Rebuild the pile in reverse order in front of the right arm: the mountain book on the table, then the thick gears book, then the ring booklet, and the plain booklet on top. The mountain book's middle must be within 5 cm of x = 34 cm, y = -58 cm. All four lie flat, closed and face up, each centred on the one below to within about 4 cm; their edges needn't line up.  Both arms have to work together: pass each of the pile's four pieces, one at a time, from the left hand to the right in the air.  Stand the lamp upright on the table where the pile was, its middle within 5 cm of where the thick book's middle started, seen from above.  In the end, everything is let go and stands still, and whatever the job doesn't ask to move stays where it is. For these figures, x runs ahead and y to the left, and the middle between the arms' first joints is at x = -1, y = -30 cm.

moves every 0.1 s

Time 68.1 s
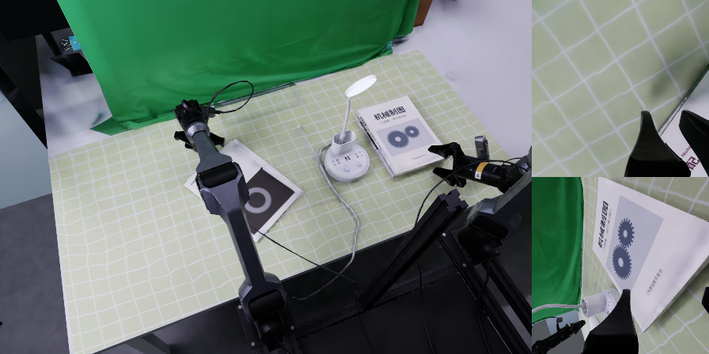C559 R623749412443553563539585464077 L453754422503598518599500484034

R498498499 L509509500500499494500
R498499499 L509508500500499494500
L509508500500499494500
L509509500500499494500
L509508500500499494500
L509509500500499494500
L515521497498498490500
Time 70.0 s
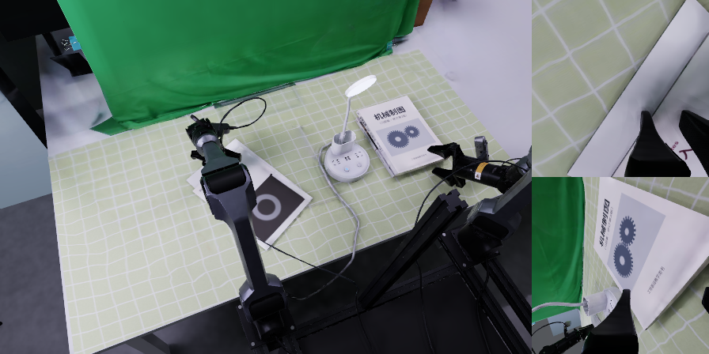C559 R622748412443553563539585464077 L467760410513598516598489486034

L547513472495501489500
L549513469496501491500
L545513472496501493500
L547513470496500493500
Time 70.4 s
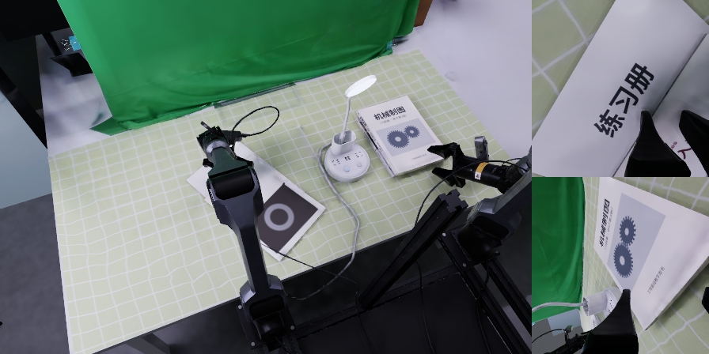C559 R622748412443553563539585464077 L476759403517597515598485484034

L548512468496500493500
L544513470495499493500
L544512469495499494500
L546512467495498494500
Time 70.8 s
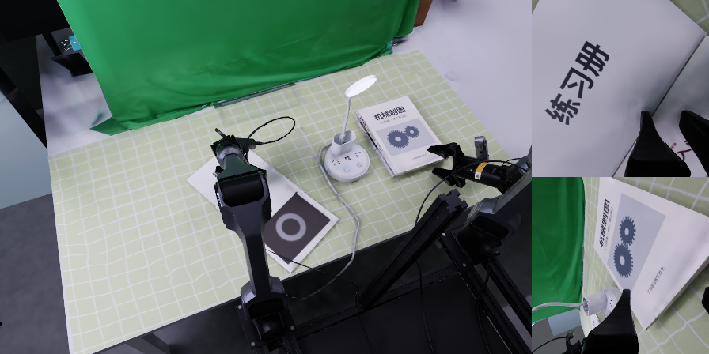C559 R622748412443553563539585464077 L487759396518597515597485482034

L542512469495498494500
R496485502503502499475 L541511469495498494500
R492471504506503498475 L541511468495498494500
R491467504506504498487 L540511467495498495500
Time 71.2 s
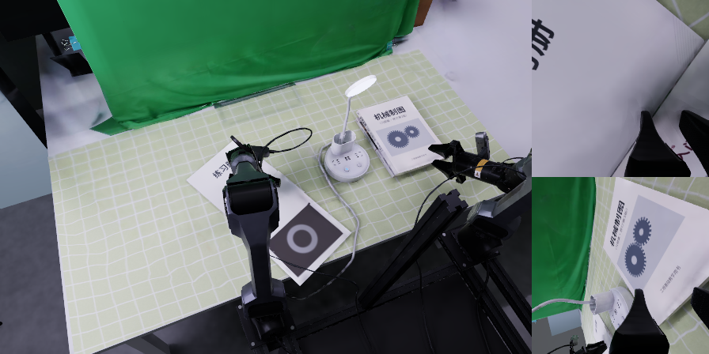C559 R621743413444550566540586469053 L495759390518597515597485480034

R481475504503503502500 L529500476494497494500
R472482504502502504500 L517489486494497494500
R468485506503503506500 L510480492495497494500
R467487503502503507500 L514483485498502499537
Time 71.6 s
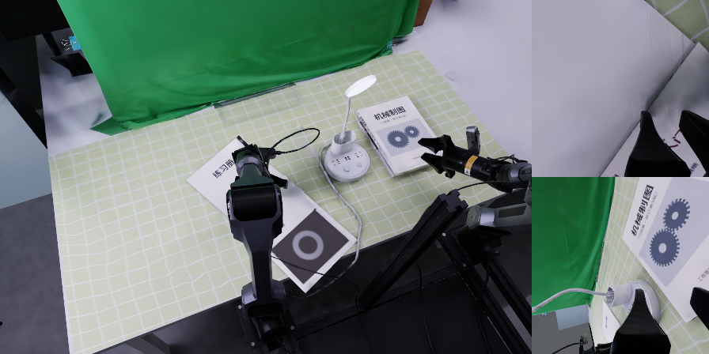C559 R609735413441544568537589475052 L501755386520597512597483481041

R467488500500502508500 L518489477501506503537
R466490497500500508500 L522496470502508506523
R466491492499499508500 L523500468502509506505
R467492488498499508500 L522500470503509507500
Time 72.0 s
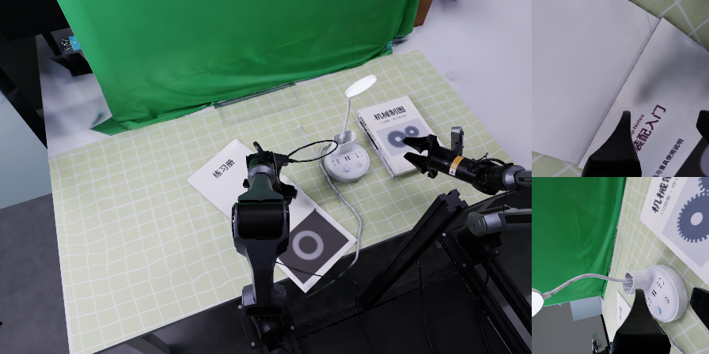C559 R596731410435537566530593477052 L506752378513598513595492470070

R468493486497498508500 L521500472503509506500
R469493483496498508500 L520499471503509506500
R469492481497498508500 L520500471503510506500
R469492480496498507500 L520500470503510506500
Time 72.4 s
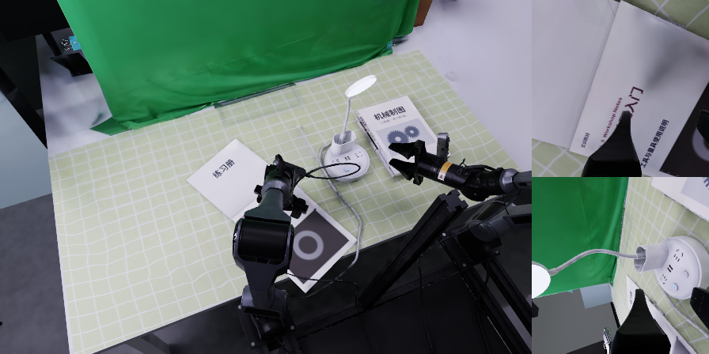C559 R585729403428533561523594476052 L511750371505599516591502459070

R470490479496498507500 L519500470503510506500
R470488478496498507500 L518501469502510506500
R470485478496498507500 L518501468502510506500
R470483477496499507500 L516503466502510506500
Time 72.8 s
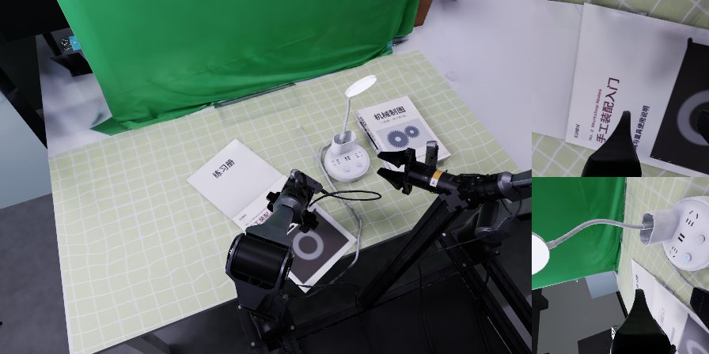C559 R575726394423531556518594472052 L516748363498598521583513446070

R470481477496499507500 L514504464501510507500
R470480476496500507500 L512505462500510507500
R471481476495501505500 L509505462499510507500
R471482475494502504500 L507506461500510507500
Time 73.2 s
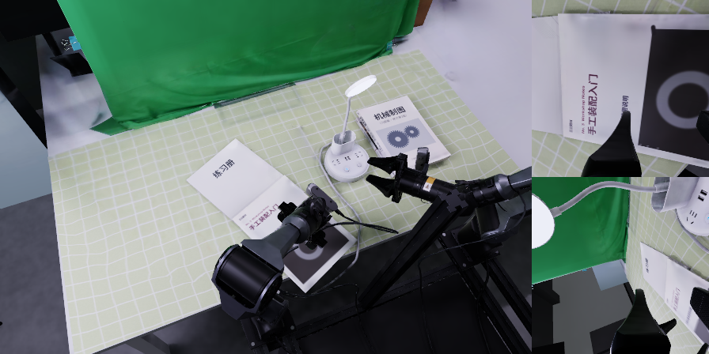C559 R565719384419527553511594468052 L521747353493596528571524434070

R472483474494502503500 L505507461500510508500
R471483475493503502500 L503509462500510508500
R470483475492503501500 L500510463500510509500
R469483475492502500500 L498510463500510508500
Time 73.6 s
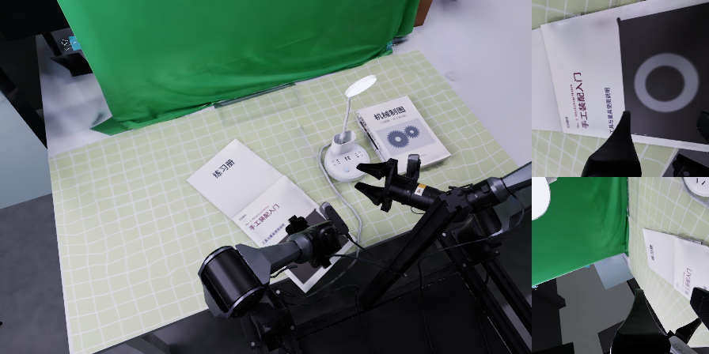C559 R556713376420528553507592462052 L524747344490594533560532427070

R479490484495502500500 L496511460501512510500
R489496492 L495512457503514512500
R496500498 L493513456504515513500
R496500499 L491512457505515513500
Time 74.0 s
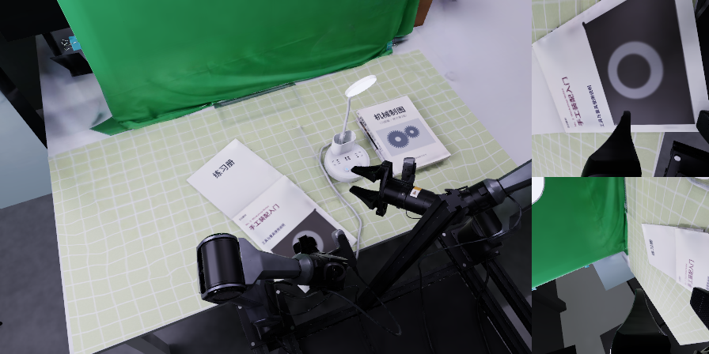C559 R552711372421530553506591458052 L526748333488590541541542419070

R496500499 L488513459506514514500
R496500499 L486513463507511515500
R496500499 L484511472506507513500
R496500499 L482515485510501511500
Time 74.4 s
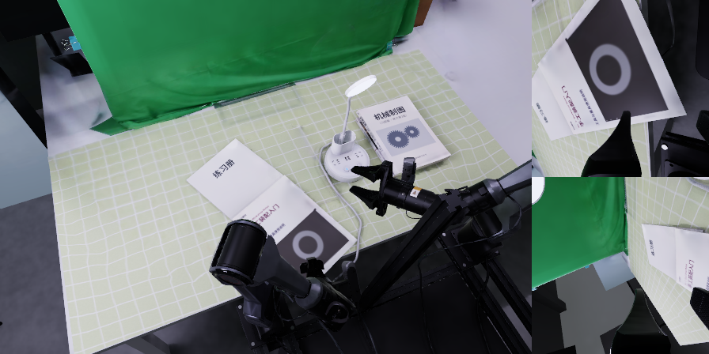C559 R552711372421530553507591458052 L528750321489584553520554418070

R496500499 L481518495514497510500
R496499499 L482515500512495508500
R497499499 L484514502512496507500
L486514502512497507500
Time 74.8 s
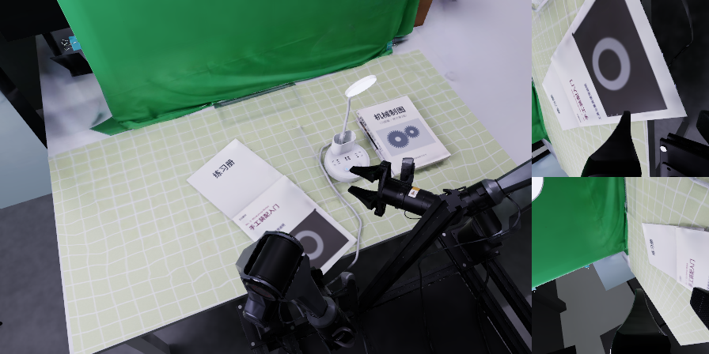C559 R551711372421530553506591458052 L526754320483575564517567427070

L485514503512497507500
L486511503508497506500
L487509502508497505500
L487509502509497505500
